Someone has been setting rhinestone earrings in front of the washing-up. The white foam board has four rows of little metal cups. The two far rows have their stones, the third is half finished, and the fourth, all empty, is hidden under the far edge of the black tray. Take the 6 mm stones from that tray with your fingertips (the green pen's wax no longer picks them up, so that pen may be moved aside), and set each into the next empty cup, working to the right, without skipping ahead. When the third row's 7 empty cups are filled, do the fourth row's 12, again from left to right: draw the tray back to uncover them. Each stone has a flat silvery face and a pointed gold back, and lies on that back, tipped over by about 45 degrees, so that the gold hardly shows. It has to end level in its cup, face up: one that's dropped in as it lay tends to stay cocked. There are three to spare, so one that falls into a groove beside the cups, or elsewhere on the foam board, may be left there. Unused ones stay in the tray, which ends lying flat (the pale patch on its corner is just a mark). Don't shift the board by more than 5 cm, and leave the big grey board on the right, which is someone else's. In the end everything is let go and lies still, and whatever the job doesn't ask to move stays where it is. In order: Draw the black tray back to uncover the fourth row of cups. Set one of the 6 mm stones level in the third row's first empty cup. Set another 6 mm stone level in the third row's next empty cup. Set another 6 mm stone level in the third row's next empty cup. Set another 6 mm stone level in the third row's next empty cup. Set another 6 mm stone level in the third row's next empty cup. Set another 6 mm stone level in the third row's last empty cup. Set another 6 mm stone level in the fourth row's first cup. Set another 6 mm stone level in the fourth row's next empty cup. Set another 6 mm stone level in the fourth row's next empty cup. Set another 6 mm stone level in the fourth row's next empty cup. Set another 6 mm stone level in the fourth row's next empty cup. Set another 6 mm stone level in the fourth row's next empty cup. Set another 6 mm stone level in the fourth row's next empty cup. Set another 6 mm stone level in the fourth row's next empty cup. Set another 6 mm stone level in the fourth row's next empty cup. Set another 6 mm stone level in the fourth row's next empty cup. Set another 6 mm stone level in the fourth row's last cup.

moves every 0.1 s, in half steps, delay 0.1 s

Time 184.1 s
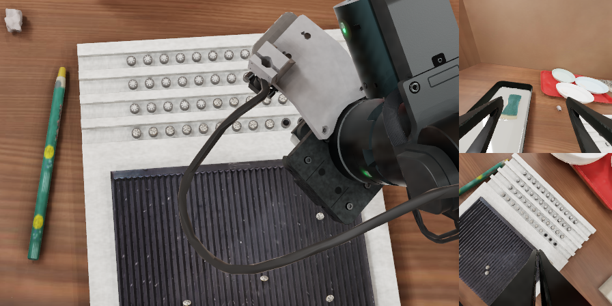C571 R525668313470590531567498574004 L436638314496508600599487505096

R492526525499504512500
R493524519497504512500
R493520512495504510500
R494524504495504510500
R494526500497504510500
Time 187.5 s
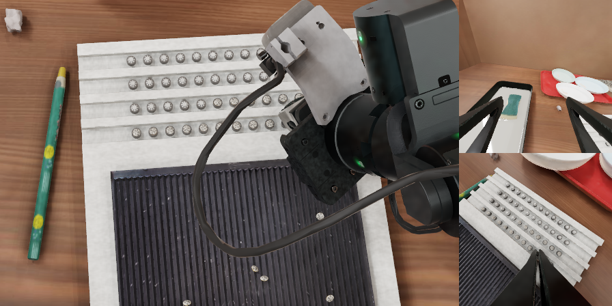C571 R524676321460583540573503568007 L436638314496508600599487505096

hold
hold
hold
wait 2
R498490496496504496500
R498478494491510491500
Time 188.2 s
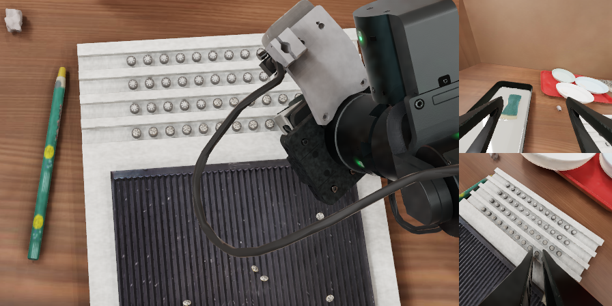C571 R524676320461583539573503568014 L436638314496508600599487505096

R487466483485520485500
R476454474485526483500
R467456461487530483500
R467464453489534485500
R475474462493532487500
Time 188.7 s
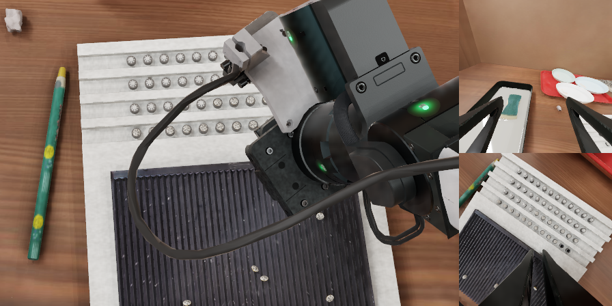C571 R519672311474593524578505563014 L436638314496508600599487505096

R475478460493534489500
R470480452491536489500
R473486458491532489500
R471494456489534489500
R472500450485534489500
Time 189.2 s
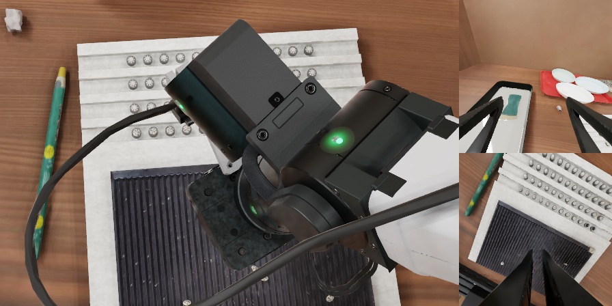C571 R513669299486598516586504551014 L436638314496508600599487505096

R472500452487530491500
R473500458488528493500
R477502462490526493500
R479504464490522493500
R482506469492518495500
